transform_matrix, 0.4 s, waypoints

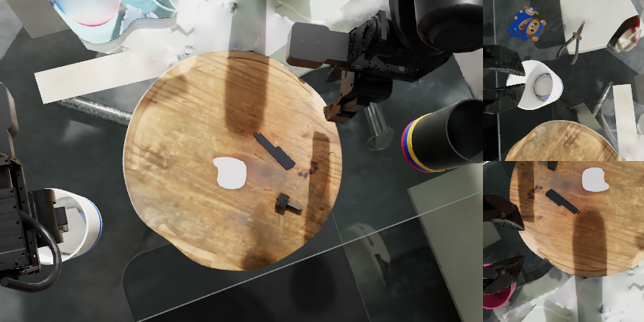R 317 -174 95, 3 3 -100, 90 -43 1, 43. L 251 293 198, 1 10 -100, -11 -99 -10, 14. Camera 203 141 867, 7 -18 -98, -32 -94 15
right matrix: 0.429 0.903 0.025 0.317 0.902 -0.430 0.033 -0.174 0.041 0.008 -0.999 0.095; gripper: 0.043
left matrix: 0.994 -0.107 0.010 0.251 -0.107 -0.990 0.096 0.293 0.000 -0.096 -0.995 0.198; gripper: 0.014

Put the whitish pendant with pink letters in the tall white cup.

right matrix: 0.441 0.898 0.010 0.294 0.897 -0.441 0.027 -0.114 0.029 -0.003 -1.000 0.088; gripper: 0.050
